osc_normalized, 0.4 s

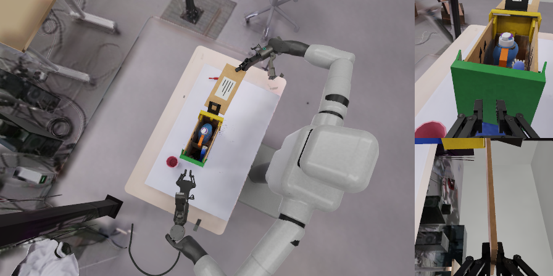R 402 -363 216, 54 84 -1, 0 1 100, 5. L 408 194 208, 29 -94 -18, -96 -29 0, 16. Camera 313 192 1240, 8 -17 -98, -91 -42 0

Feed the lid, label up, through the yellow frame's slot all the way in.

[-0.001, 0.016, -0.008, 0.002, 0.002, 0.003, 1.00, 0.000, 0.000, 0.000, 0.000, 0.000, 0.000, 0.55]
